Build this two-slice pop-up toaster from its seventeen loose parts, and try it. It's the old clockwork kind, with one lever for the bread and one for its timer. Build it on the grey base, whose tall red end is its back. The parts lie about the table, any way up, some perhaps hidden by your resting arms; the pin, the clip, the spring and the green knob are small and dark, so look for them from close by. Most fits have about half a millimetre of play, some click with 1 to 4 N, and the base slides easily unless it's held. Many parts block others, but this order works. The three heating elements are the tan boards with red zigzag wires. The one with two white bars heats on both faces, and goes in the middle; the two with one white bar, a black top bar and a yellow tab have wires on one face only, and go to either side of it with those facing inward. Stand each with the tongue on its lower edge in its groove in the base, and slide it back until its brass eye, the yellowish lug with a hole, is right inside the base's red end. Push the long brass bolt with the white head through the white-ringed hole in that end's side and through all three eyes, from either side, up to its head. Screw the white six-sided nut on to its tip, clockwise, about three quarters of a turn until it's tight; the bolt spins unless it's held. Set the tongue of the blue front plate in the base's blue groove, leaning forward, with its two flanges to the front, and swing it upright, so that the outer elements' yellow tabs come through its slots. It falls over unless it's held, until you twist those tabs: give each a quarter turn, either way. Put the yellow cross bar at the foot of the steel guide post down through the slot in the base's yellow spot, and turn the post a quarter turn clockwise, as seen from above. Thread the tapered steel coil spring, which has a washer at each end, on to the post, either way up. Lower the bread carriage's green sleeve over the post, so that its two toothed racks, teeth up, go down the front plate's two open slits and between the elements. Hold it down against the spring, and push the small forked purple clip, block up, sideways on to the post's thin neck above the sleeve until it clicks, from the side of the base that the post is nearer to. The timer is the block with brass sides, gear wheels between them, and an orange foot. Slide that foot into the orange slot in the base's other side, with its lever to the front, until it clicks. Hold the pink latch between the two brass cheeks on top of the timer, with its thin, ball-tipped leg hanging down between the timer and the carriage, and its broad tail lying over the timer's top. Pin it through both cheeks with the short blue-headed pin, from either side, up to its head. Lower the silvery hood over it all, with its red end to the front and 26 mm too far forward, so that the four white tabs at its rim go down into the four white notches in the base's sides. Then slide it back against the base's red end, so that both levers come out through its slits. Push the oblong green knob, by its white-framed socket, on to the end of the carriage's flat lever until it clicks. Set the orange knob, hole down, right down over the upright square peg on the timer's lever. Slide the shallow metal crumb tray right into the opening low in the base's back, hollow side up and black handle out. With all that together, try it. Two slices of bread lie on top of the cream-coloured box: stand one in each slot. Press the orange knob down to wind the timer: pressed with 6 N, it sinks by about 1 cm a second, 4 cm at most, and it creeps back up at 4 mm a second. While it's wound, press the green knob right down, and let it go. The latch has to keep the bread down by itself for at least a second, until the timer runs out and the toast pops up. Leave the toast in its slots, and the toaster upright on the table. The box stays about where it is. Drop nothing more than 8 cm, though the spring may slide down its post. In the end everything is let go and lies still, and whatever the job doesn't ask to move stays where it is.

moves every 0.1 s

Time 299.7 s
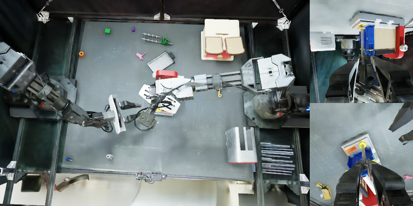C575 R499732310499600500414499551008 L482732305587542526471501596021

R500508500
R501509500
R500508500
R500508500
R501508500
R501507501
R501508500
R500508500
R501508500
R500506500
R500506500
R500506500
R500506500
R500506500
R500506500
R500506500
R500506501
R500506501
R500506501
R500506500
R500506500
R500506500500503499493
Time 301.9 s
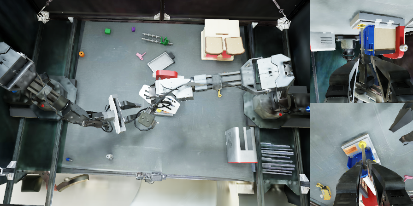C575 R499733310499600500414499551008 L482732305587542526471501596021

R500506500500505499493
R501506500499506499493
R500506501499506499493
R500506501499507499493
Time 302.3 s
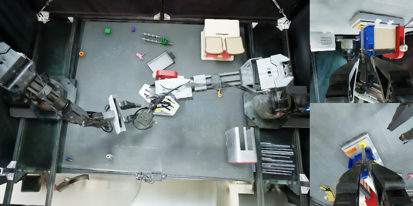C575 R499733310499600500417499556008 L482732305587542526471501596021

R501504501500507499493
R501500500500507500493
R501500501500507500493
R501500501500504499493
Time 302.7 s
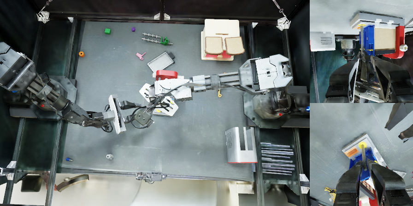C575 R499734310499600501422499563008 L482732305587542526471501596021

hold
hold
hold
hold
hold
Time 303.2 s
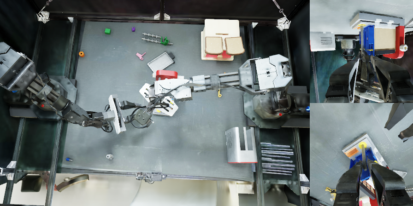C575 R499734310500600501423499564007 L482732305587542526471501596021

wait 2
R500501500
R500502500
R500502500499511501493
R499502501499523501493
R500502500499529500493
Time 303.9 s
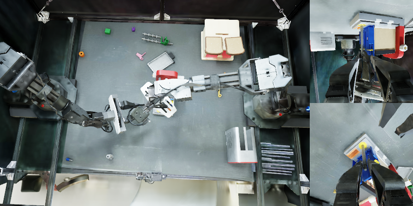C575 R499734309499600501432499573008 L482732305587542526471501596021

R501502500499530500493
R500501500499529500493
R499502500499529500493
R499501500499529500493
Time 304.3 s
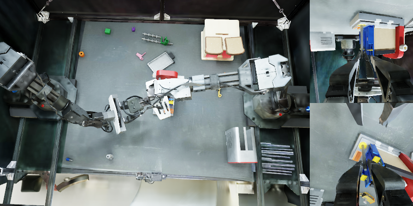C575 R499734310499600500471499596007 L482732305587542526471501596021

R499502500499529500493
R499502500499529500493
R499502500499529500493
R499501500499529500493
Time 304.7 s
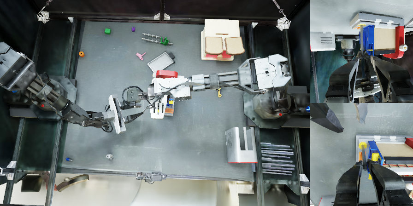C575 R499734310500600500509500600007 L482732305587542526471501596021

R499501500499529500493
R498501500499529500493
R498501500499529500493
R498501500499529501493
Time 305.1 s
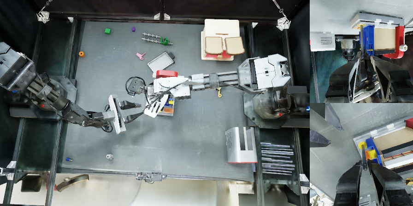C575 R499734310500600500542500591007 L482732305587542526471501596021

R498501500499529501493
R499501500499529500493
R499501500499529501493
R499501500499529501493
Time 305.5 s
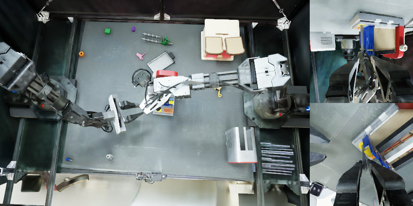C575 R499734310500600500577500564008 L482732305587542526471501596021

R499501500500529501493
R500502501500518500493
R500502501500507500493
hold
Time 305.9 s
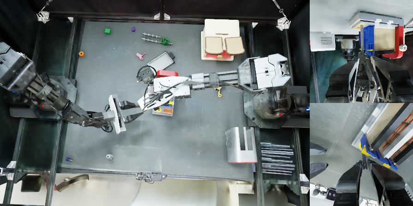C575 R498734310500600500588500547008 L482732305587542526471501596021

hold
hold
R502500501500500501517
R503499501500500501517
R501490501500500502513
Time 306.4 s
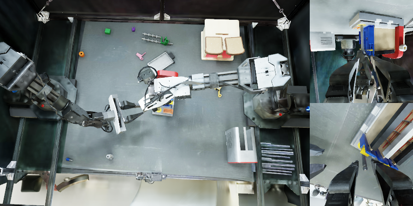C575 R499736309501600500588499547022 L482732305587542526471501596021

R498479501
R497473501500499503500
R496471501500499504500
R497471501501499504500
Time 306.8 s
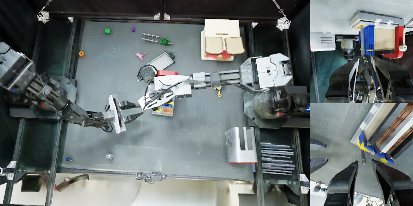C575 R499732309501600499589499547023 L482732305587542526471501596021

R497472502501499503500
R500468502500496502500 L494490499497496499500
R503464504500494502500 L490479500493492498500
R516454507501484504500 L487475499483483496500
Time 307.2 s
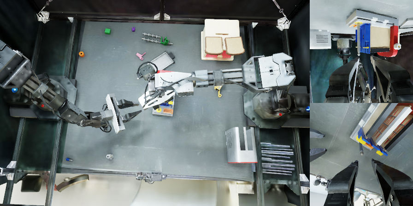C575 R501723309502600499586499551023 L480729307585543531463506593021

R527445511501475505500 L487476498473475495500
R542444515501467506500 L488485496467469495500
R553451517502463505500 L488491495464466494500
R558461517503463505500 L486498490463465495514
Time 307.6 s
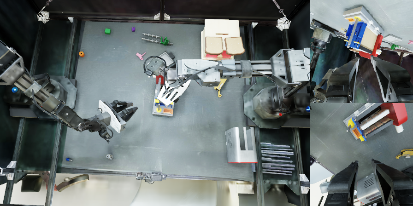C575 R515705312497600499558502582023 L475725307573554542434539564024

R559470515503463505500 L485501485463464496514
R554480513503466504500 L484505478464464497508
R549487511503469503500 L483508473464464498500
R540494509503475503500 L482509466465463500500
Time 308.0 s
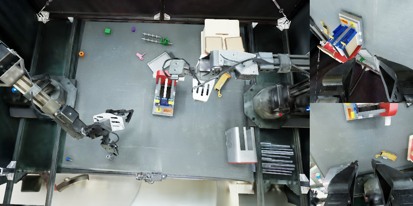C575 R532698315493600500523502597023 L469727303557569544419557515034

R534498508503479502500 L481510461466463501500
R519500506502488502500 L479509453467463503500
R508501504501494501500 L477508446467463505500
R501502504 L476505440468464507500
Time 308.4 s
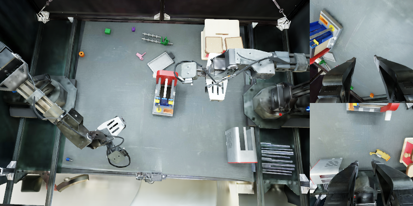C575 R541697316491600500506501600023 L459732287531590532427544448034

R500502503 L476503436469464509500
R499502503 L477503438473468510500
R499501503 L478504440476472511500
R499501503 L482506449481478510500
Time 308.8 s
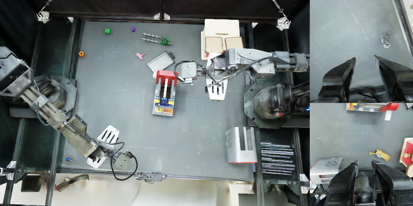C575 R541697316491600500506501600023 L450734268509599511451514414034

R499501503 L486508455484482509500
R499501503 L491512469490488506500
R499501503 L495514479493493503500
R499501503 L499509487496497501500
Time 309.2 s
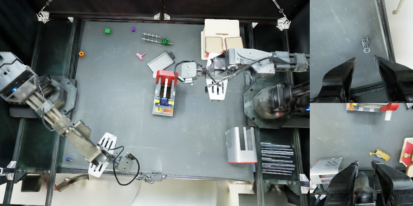C575 R541697316491600500506501600023 L447739260500600501463501407034

R499502502 L500504492
R499501503 L499501496
R499501502 L500499496
R499501502 L500499496
R499501502 L500499496
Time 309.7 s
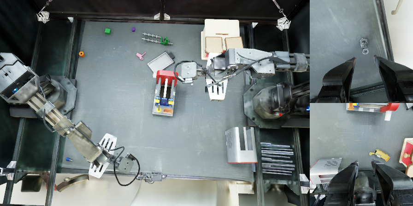C575 R541697316491600500505501600023 L447739259499600500464500407034

R499501502 L500499496
R499501502 L500499496
R499501501 L500499496
L500499498
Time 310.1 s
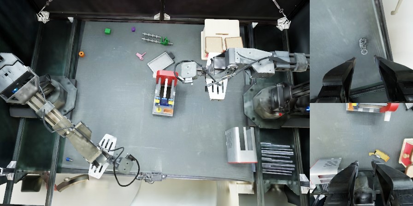C575 R540697317491600500505500600023 L447739259500600500464500407034

hold
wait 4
L500501500500499499500
L501503500
L500506501
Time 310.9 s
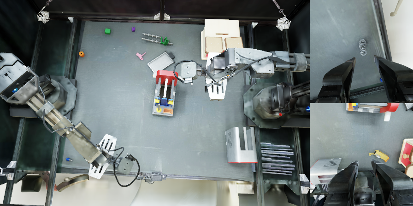C575 R540698317491600500504500600023 L447740258501600499465499406034

L500507501
L499508501
L499509502
L499509502
